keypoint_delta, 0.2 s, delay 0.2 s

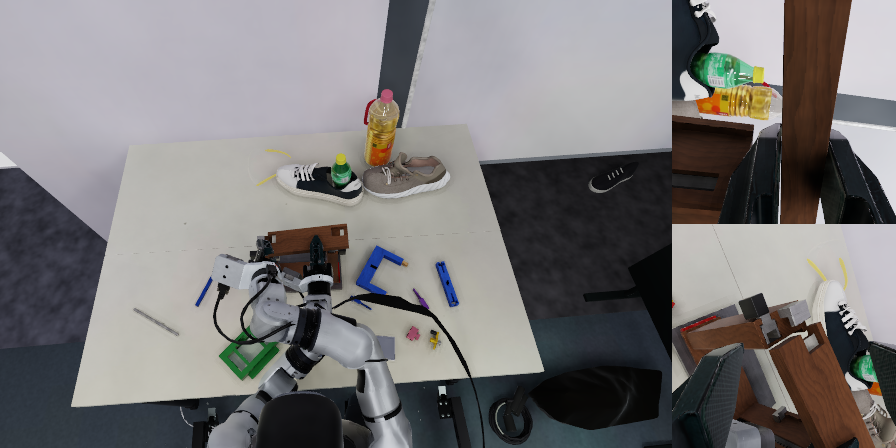R -158 747 322, -30 63 72, 28 -66 70, 62. L -39 801 384, -6 0 100, -12 -99 -1, 16. Camera 1035, 0 88 47, 100 -1 0

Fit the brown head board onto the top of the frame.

R500500500 L494499499502516499498484499
